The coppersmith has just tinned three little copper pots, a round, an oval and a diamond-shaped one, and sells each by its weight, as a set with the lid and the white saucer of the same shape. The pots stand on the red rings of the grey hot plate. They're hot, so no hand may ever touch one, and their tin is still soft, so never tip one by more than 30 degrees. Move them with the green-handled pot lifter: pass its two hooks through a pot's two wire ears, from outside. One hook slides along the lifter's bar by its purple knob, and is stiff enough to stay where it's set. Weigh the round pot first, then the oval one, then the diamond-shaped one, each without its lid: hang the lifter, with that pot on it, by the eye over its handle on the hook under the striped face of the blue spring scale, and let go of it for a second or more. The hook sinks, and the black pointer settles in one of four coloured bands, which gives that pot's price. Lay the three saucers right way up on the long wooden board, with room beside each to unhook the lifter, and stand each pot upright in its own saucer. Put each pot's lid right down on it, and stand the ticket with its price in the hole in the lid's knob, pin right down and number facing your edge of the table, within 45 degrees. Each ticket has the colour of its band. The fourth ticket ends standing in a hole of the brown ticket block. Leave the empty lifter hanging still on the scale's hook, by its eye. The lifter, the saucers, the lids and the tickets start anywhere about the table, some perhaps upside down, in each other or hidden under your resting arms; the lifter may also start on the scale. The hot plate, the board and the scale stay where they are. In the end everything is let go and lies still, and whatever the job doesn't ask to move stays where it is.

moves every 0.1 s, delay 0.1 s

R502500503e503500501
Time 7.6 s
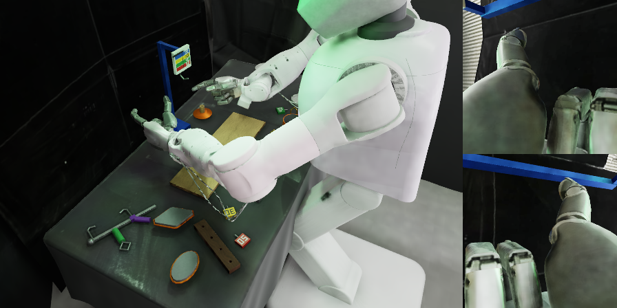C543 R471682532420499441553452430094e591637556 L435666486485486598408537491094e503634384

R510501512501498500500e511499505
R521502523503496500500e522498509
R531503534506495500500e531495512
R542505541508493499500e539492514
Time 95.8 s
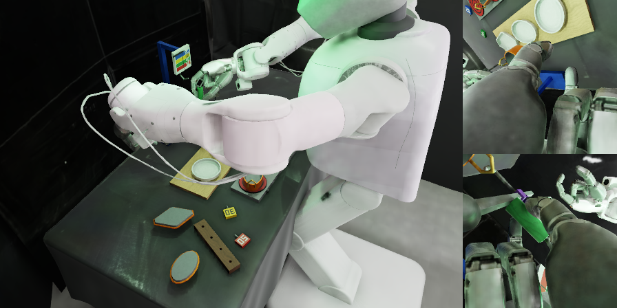C543 R473659492454556431583500445016e583624558 L447657434542590511415536538032e507591363

R505494497
R501498500
Re498495501
Re498495500
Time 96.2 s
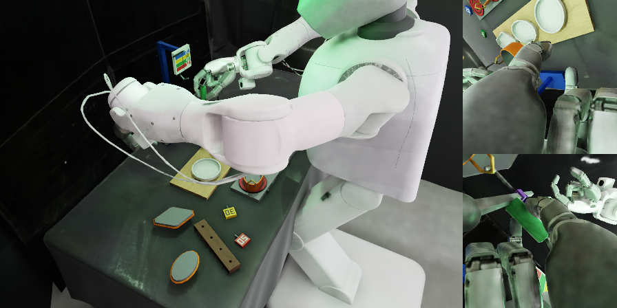C543 R475657491454556431583500444016e584623559 L447657434542590511415536538032e507591363

R499498500
hold
hold
hold
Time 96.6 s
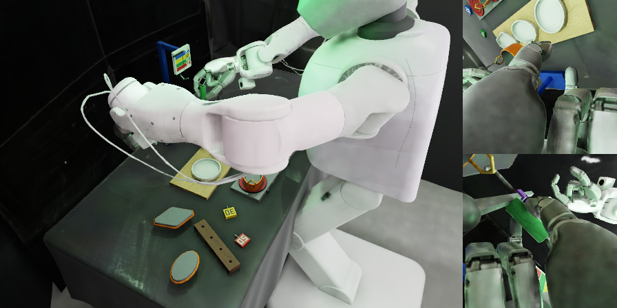C543 R475657491454556431583500444016e583623559 L447657434542590511415536538032e507591363

hold
R498504491500499499490e495504496
R495514469499495498490e484516486
R494524444498491497490e475529473
R496528431496489496490e473536465
R499524435496490495490e478533464
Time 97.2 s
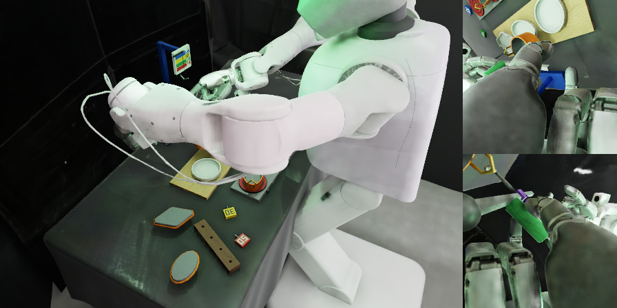C543 R472664475462556426588496452016e576630552 L447657434542590511415536538032e507591363

R501514455497494497490e487522474
R501505482e495509490
R500502498
R500500501
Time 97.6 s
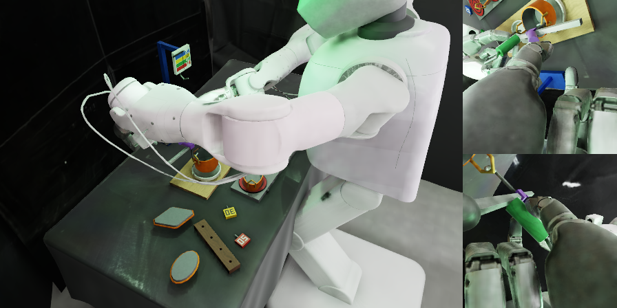C543 R472669460469554422591492459016e571638543 L447657434542590511415536538032e507591363

hold
hold
hold
hold
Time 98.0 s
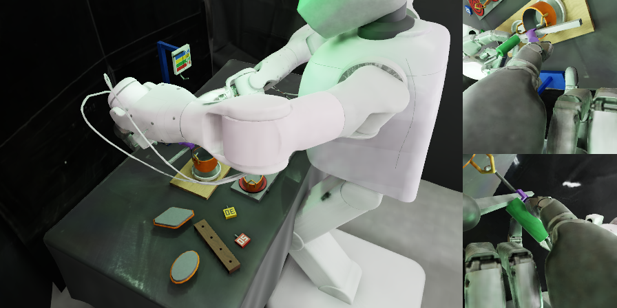C543 R472669460469554422591492459016e571638543 L447657434542590511415536538032e507591363

hold
hold
hold
hold
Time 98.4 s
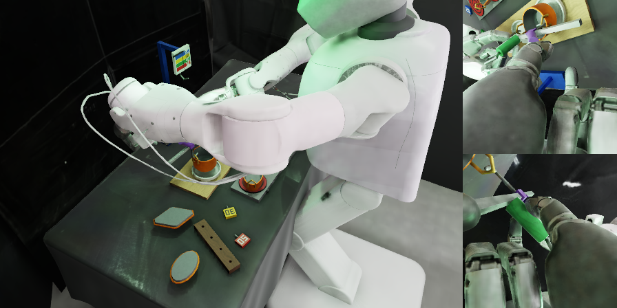C543 R472669460469554422591492459016e571638543 L447657434542590511415536538032e507592363

R500502500 L502503502501499499500
R500504499 L504506504503498499500
R500505499500500499490 L505508505504498499500
R501505499500501498490 L506509505504498499500
R501506499 L506509505504498499500
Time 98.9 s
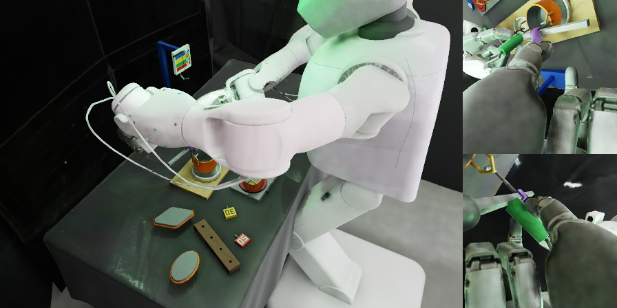C543 R472670460469555422590491458016e571638543 L448660436544589516414536537032e507593362

R500506499 L506509505504498499500
R500506500 L506509505504498499500
R501506499 L506509505505498499500
R500507499e498497500 L506509505505498499500
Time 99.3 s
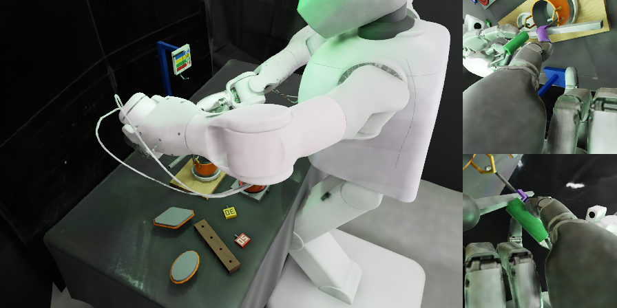C543 R472673460469555422590490458016e571639542 L451664438545587523414535537032e508595360

R500507500e497497500 L507509505504498499500
R500506500 L507509505504498499500
R500506499 L506509504504498499500
R500503499 L503505502
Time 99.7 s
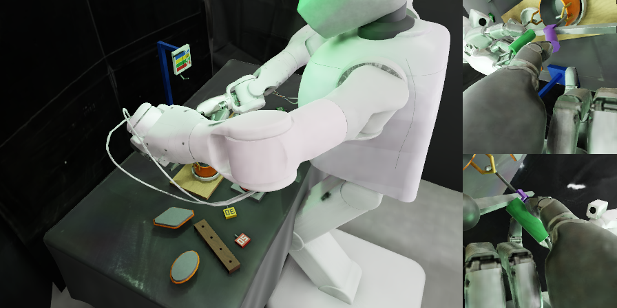C543 R472676460469555422590490458016e570639542 L454668440545584530413533537032e509597359

R500503500 L503505503503499499500
R500504500 L505507505504498499500
R501504499 L504506503
R501503499 L503505502502499500500
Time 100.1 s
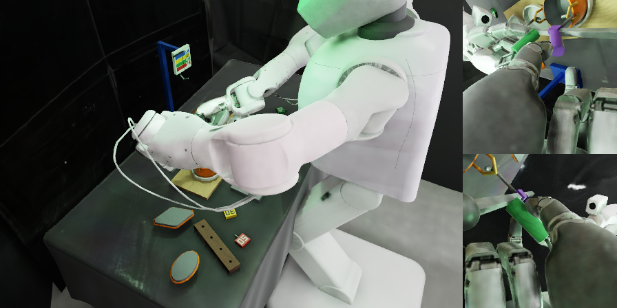C543 R472677460469555422590490458016e570639541 L456671441546582534413533536032e509598358

R500504500 L504505503503499500500
R500504500 L504505503503499499500
R500503500 L503503502
L502503502
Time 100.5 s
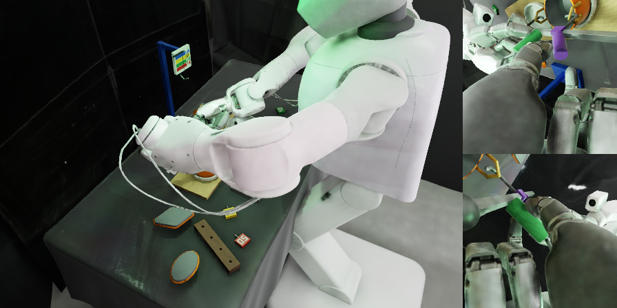C543 R472678460469555422590490458016e570640541 L457673442546581538413532536032e509599357

L502504503
R501501499 L503504503501499500500
R501502499 L502504502
L501503501
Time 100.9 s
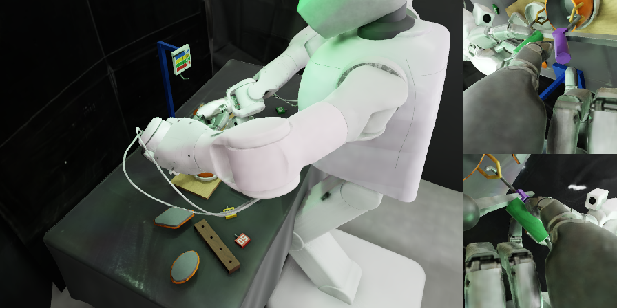C543 R472679460469555422590490458016e570640541 L459674443545580539412532536032e509600358

Re497496501 L501503501
Re497495501 L502503501
L502503501
L501503501
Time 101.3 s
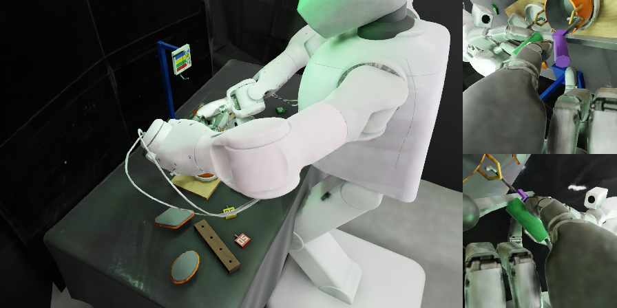C543 R472679459469555422590490458016e570639541 L459676444545580539412532536032e509600358

L501503502
L501503502
L501502501
L501501501
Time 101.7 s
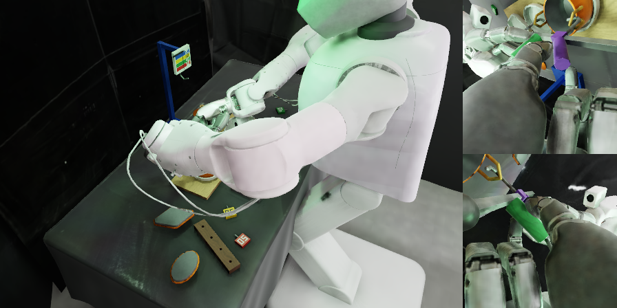C543 R472679459469555422590490458016e570639541 L460677444545580539412532536032e509601358

L501502501
L502503501
L502503502
L501502501
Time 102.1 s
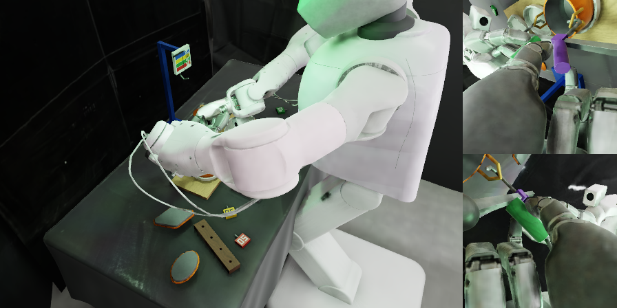C543 R472679459469555422590490458016e570639541 L460678445545580539412532536032e509601358

L500501501500500500467
L500501500500500500467
L500500500500500500490
L500500500500500500490
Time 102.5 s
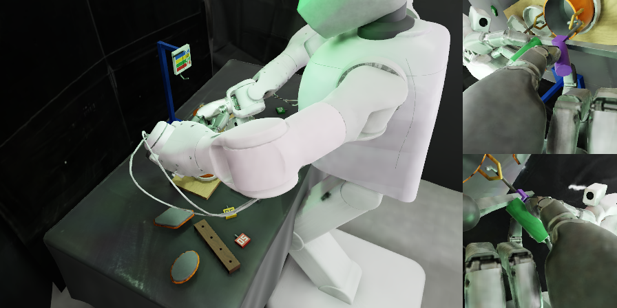C543 R472679460469555422590490458016e570639541 L461678445545580539412532536014e508601358

L500500500500500500490
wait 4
R502500502 L498500498
R503500504 L497500496
R502500504 L497500497
R502500503 L497500497
R503500504 L497500496
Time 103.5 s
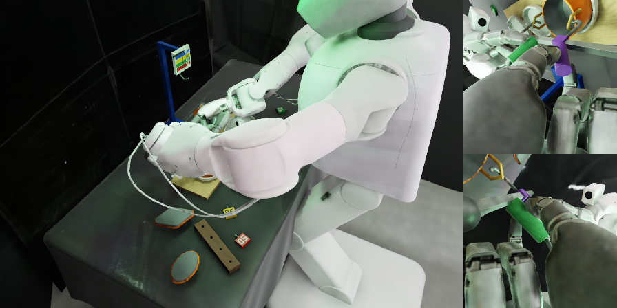C543 R473679461469555422590490458016e571639542 L460678444546580539413532536014e509601358

R503500504 L497500496
R503500503 L497500496
R502500502 L498500497
R501500502 L498500497
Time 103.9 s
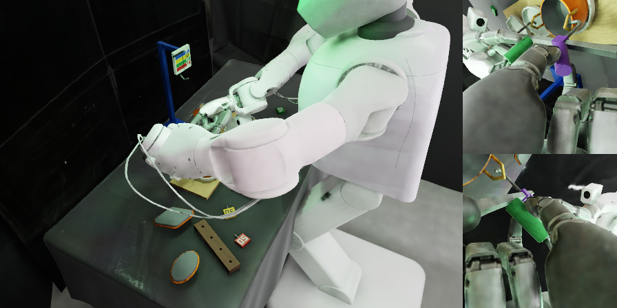C543 R474679462469555422590490458016e572638544 L459678443546580539413533536014e509601358

R502500503 L498500497
R502500503 L497500497
R502501503 L497500497
R503501503 L498500497
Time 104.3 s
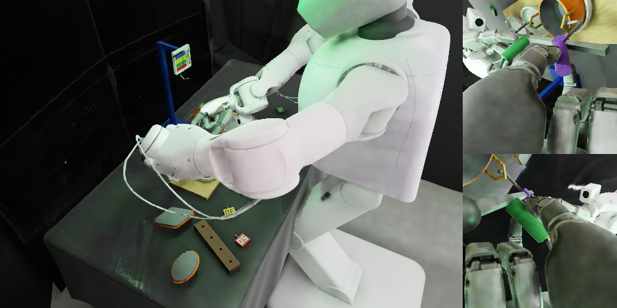C543 R475679463469555422590490458016e573638544 L458678442546580539413532536014e509601358

R502500503 L498500497
R502500503 L498500497
R502501503499500500490 L498500497
R502501503 L497500497
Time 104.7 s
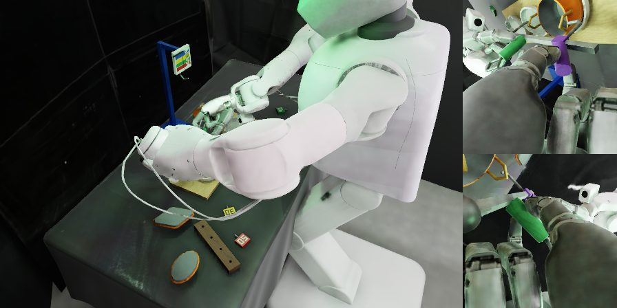C543 R475679464469555422590490458016e574638545 L457678441546580539413532536014e509601358

R502500503 L497500497
R501500502 L499500498
hold
hold
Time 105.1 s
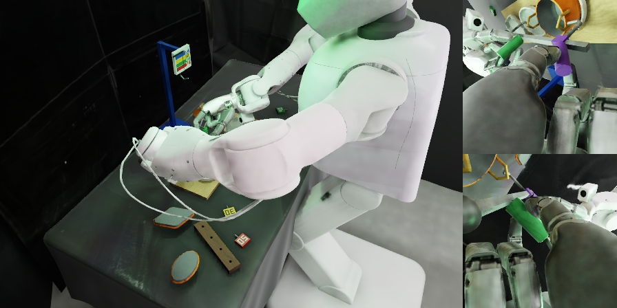C543 R476679465469554422590490458016e574638546 L457678440546580539413532536014e509601358

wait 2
R500500499 L498499499
R500499498500501501490 L498497499500501501490
R500493498 L499491499
R500487499 L499486500
R500485500 L500485500
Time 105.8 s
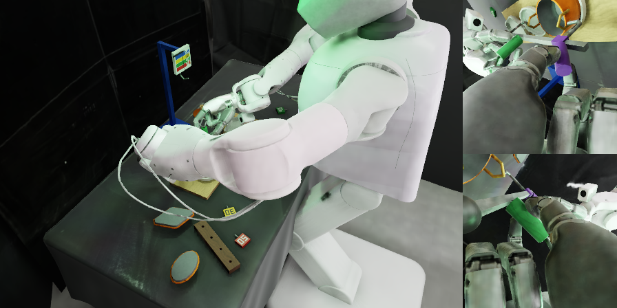C543 R476677465468554422590491457016e574638546 L456676439545581538413532537014e510600357

R501486500 L501485499
R504488499499498498490 L505488498499498498490
R507491499499496497490 L508492496498496497490
R507493499499496496490 L509493495499496496490
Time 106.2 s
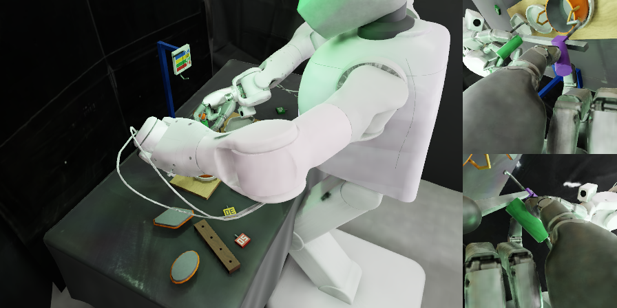C543 R477671464471554421591489459016e575635548 L458670438546580538413534535014e512599354

R507493498498496496490 L510494494499496496490
R508493498498496496490 L510494494498496496490
R508493498499496496490 L510494495498496496490
R507493498499496497490e499490504 L510494495499496497490
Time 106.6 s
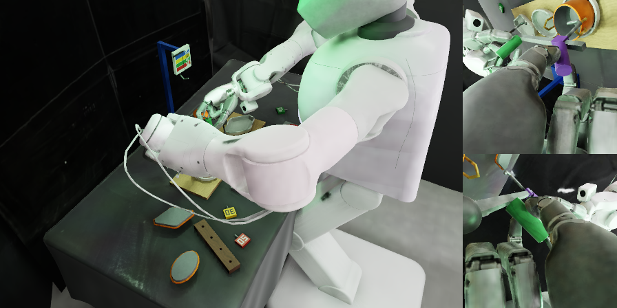C543 R481668463479553418592482465016e576633550 L462668436549578539413540529014e515600350

R507493498499496497490e499490504 L510494494499496496490
R507495498499496496490 L510495494498496496490
R508496498498496496490 L511496494498496496490
R508500498498496496490 L511500494499495496490
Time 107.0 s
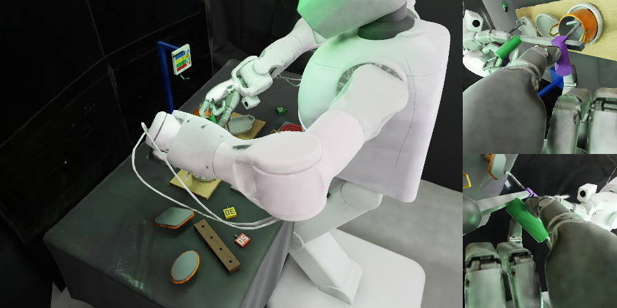C543 R484666462487552416593476471016e575630551 L467666433551576540414546522014e519600347

R507503498499496496490 L510503494499495496490
R507504498499496496490 L510504494499496496490
R507504498499496496490 L510504494498496497490
R508504498498496496490 L511504494498496496490
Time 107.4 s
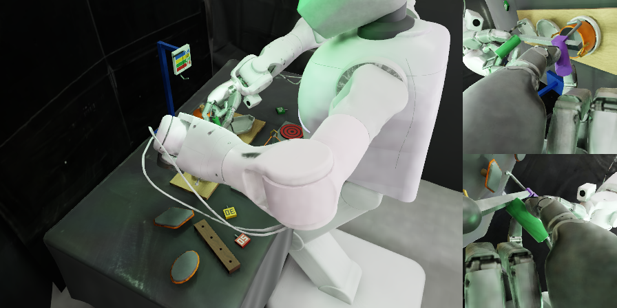C543 R487667461495550414593470477016e576630552 L472667430552574542415551516013e523602344

R508504498498496496490 L511504494499496496490
R508504498499496496490 L511504494499496496490
R507504497499496496490 L511504494498496496490
R507505497498496497490 L511504494498496496490
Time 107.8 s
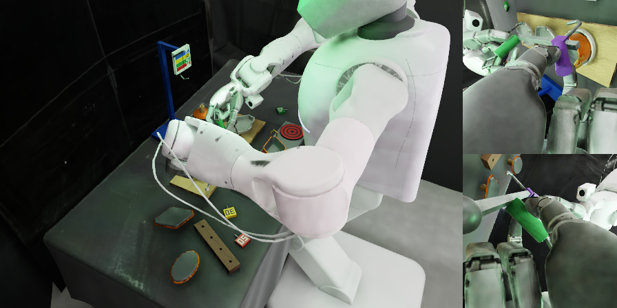C543 R490668460503548412592464484016e576630552 L477669428554572543418556510013e527604341

R507505498498496497490 L511504494499496496490
R507504498499496496490 L511504494499496496490
R507504497499496496490 L511504494498496496490
R508505497499496496490 L511504494498496496490
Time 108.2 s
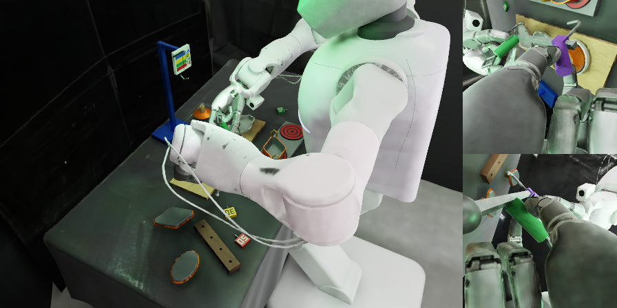C543 R493670459511546412591459490016e576631551 L481670425556570544421561503013e531606339

R508505498499496496490 L511504494499496497490
R507504498499496496490 L511504494499496497490
R507504497498497497490 L510503495498496496490
R504503498499498498490 L507502497499497497490
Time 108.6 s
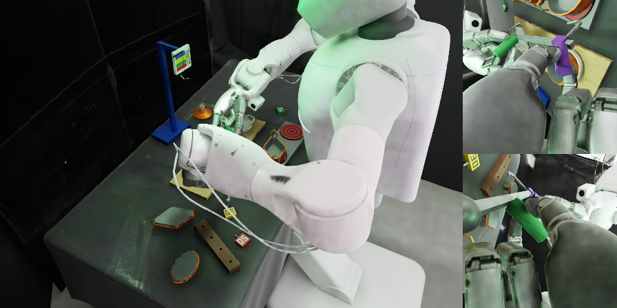C543 R497672458519543412589454496016e576631551 L486672423557568546424565497013e535607336

R504502498499498498490 L506502497499498498490
R505503498499497498490 L508503496499498498490
R505503498499497498490 L508503496499497498490
R504503498499498497490 L507502497499497498490
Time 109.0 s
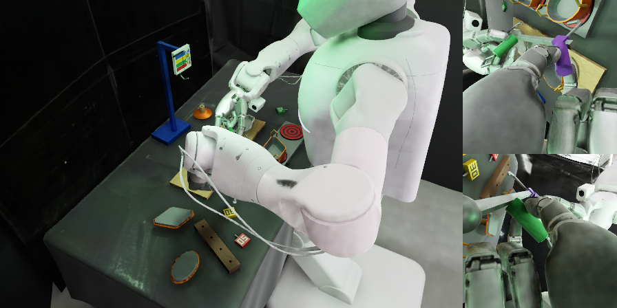C543 R498673457523541412587451500016e575632551 L489673421557567547426567494013e537608335

R504502498499498498490 L507502498499498497490
R504502499500498498490 L507503498499498497490
R504502499 L506503498
R502502499500499499490 L504502498
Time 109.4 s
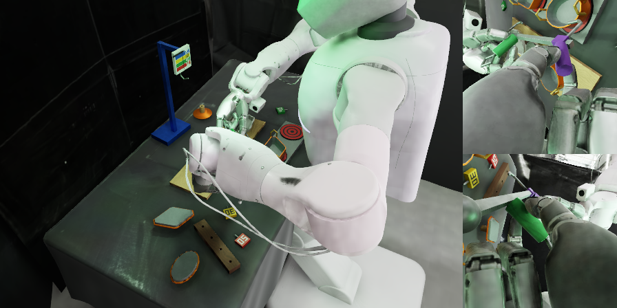C543 R500674457527539412586448503016e575632550 L492674420558566548429569491013e538606335

R501502499499499499490 L503501499500499499491
R502502499499499499490 L504501499499498498491
R503501499500499499490 L505501499
R503502499500498499490 L505503499
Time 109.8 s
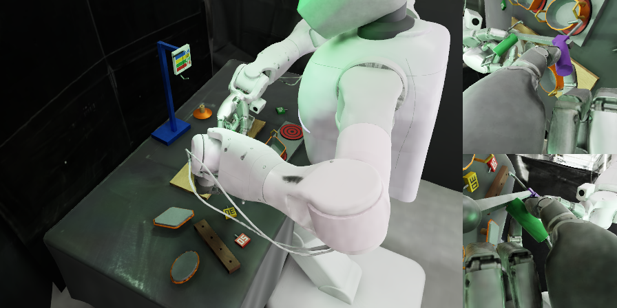C543 R501675456529538412585447505016e575632550 L493674419558566549430570489013e539605334

R502501499 L503501499500499499491
R502501499500499499490 L504501499
R502501499 L504501499500499499491
R501501499500499499490 L502501499
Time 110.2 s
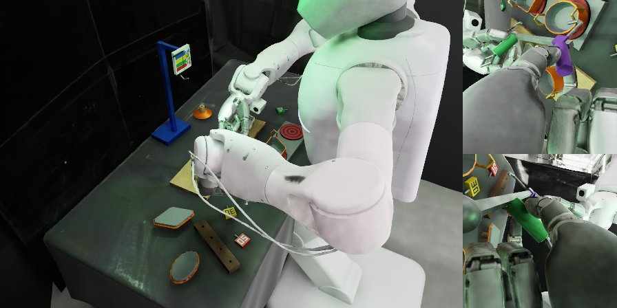C543 R502675456531537412584446507016e575632550 L495674419558565549431571488013e540604334

R501501499 L502501500499499499491
R502501499499499499490 L503501500
R502501499 L505502499500499498491
R502501499499499499490 L504500499
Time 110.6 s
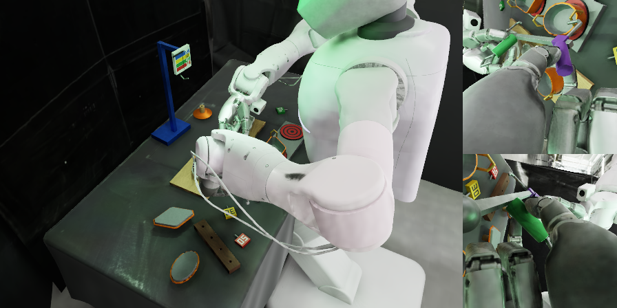C543 R503676456532536413583445508016e574632549 L496675419558565549432572486013e540602334

R502501499500499498490 L504501499500499498491
R502501499 L503501499
hold
hold
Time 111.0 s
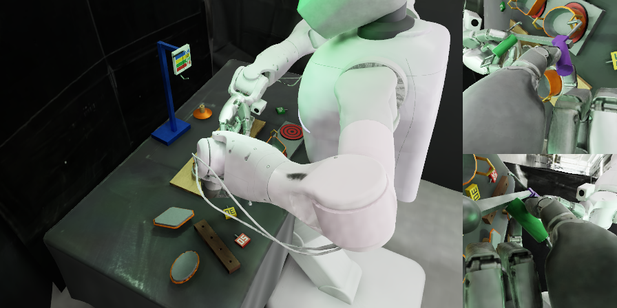C543 R503676455534535413582444509016e574633549 L497675418559564550433573485013e540602334

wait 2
R500504500 L500503500
R499507499500499501490 L500507499500499500491
R499510499 L500509499
R500511499 L501510500
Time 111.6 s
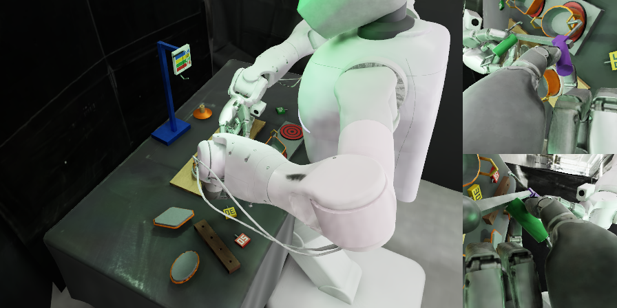C543 R503678455534536413582444510016e574633549 L497677418558564550433573485013e540602334

R500511500 L501511500
R500510500 L500511500
R500506500 L500506501
R500506500 L500505500
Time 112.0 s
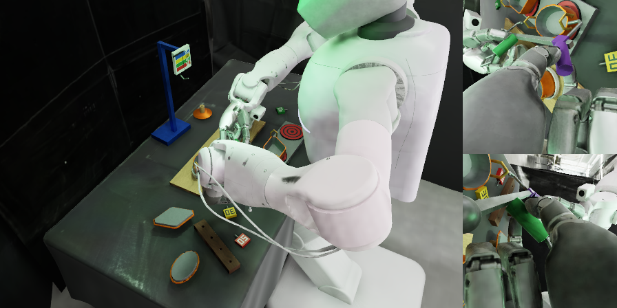C543 R503682455534536413582444510016e574635547 L497681418558564550433573485013e538603335

R500508499 L500508500
R500506499 L500507501
R500503498 L501503503
R499502495 L501502505
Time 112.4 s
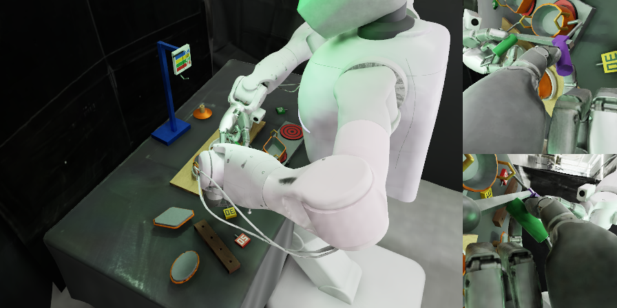C543 R503685455534536413582444509016e573636547 L497684418558564550433573484013e537603335

R499501494 L501501506
R500500494 L501500506
R500500494 L501500506
R499500495 L501500506
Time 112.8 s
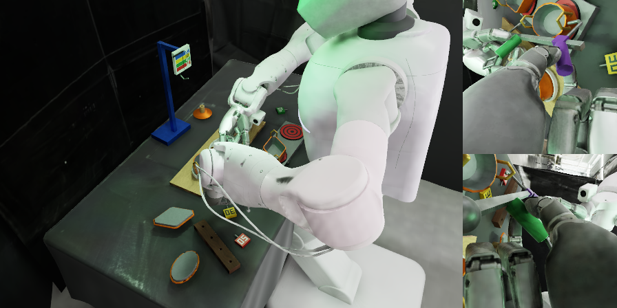C543 R503685453534536413582444509016e572637545 L497684420558564550433573484013e536604336

R499499497 L501499504
R500499497 L501499503
R500500496 L501500504
R499500496 L500500505
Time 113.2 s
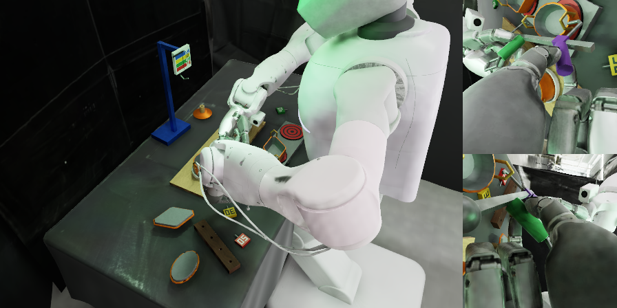C543 R503685451534536413582444510016e572637545 L498684421558564550433573484013e535604336

R499500496 L500500504
R500499496 L501499504
R500499496 L501499504
R500500497 L500500503
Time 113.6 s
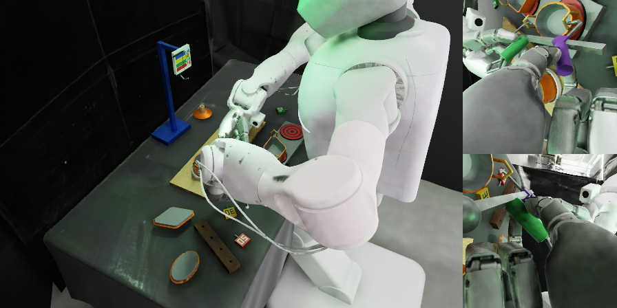C543 R502685450534536413582444509016e571637544 L498684423558564550433573484013e534604337

R500500497 L500500503
R500500497 L501499504
R500499496 L501499504
R499499496 L501500504
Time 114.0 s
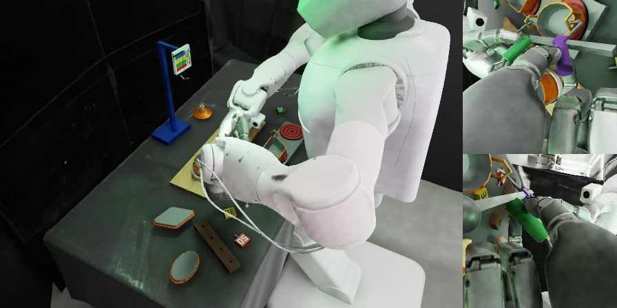C543 R502685449534536413582444509016e571637543 L498684424558564550433573484013e534605337

R499500496 L500500505
R500500497 L500500503
hold
hold
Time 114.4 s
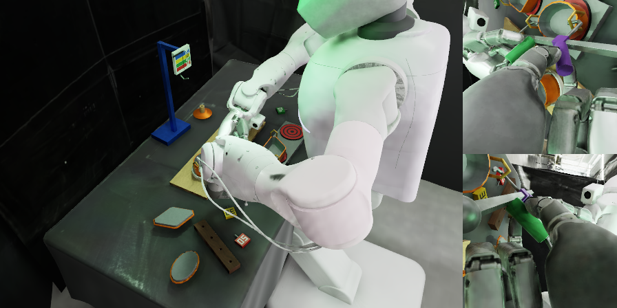C543 R502685447534536413582444509016e570638543 L498684425558564550433573485013e533605337

hold
hold
L500499501500500500525
L500499501500500500525
L500500500500500500516
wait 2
